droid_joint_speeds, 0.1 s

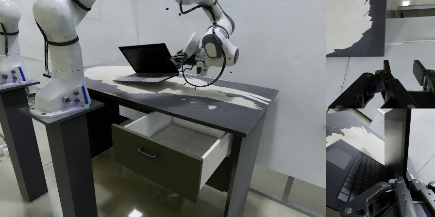R joints -49 45 8 -97 47 76 -5, 478 -398 468, 2 99 -15, 82 7 57, 7. L joints 2 -63 8 -161 5 127 5, 350 309 717, 49 0 -87, 1 100 1, 40. Camera -475 -1017 665, 76 52 -39, 57 -82 3

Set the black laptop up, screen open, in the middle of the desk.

[0.04, 0.18, -0.02, 0.24, 0.06, -0.11, 0.45, 1.00, 0.00, 0.00, 0.00, 0.00, 0.00, 0.00, 0.00, 0.54]
